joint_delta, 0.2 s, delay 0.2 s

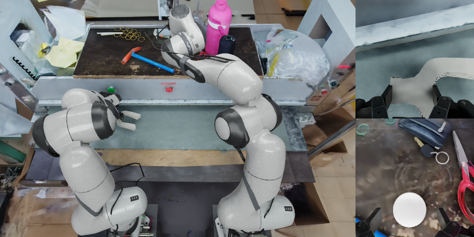R joints 3 32 26 -72 -24 118 31, 746 9 405, 34 0 -94, -1 -100 0, 88. L joints 20 22 -6 -133 -27 169 51, 560 401 105, 29 -5 -96, -20 -98 -1, 64. Camera -108 -1 1203, 51 2 -86, 1 -100 -2

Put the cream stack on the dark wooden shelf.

R472448514443531491485501 L474387553473569402429461
